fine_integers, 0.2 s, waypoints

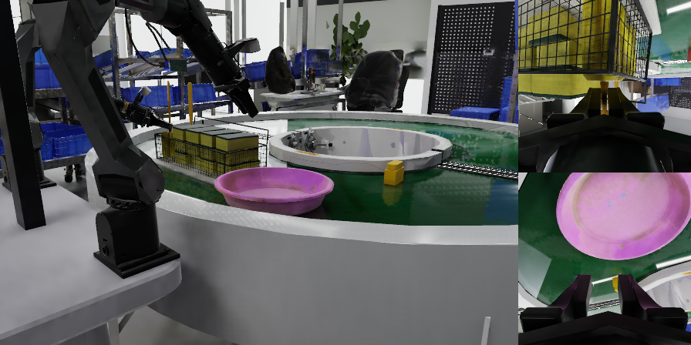R 285 -265 223, 55 -16 -82, 33 94 4, 27. L 413 270 115, 81 -45 -37, 48 88 -1, 7. Camera -315 -960 327, 65 72 -25, 74 -67 0
28461,-26468,22347,4364,24923,-893,2678,41341,26966,11550,4833,19109,-3455,696

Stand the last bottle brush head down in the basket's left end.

28460,-26451,22350,4362,24924,-883,2666,41253,26094,11230,5181,18572,-3608,0
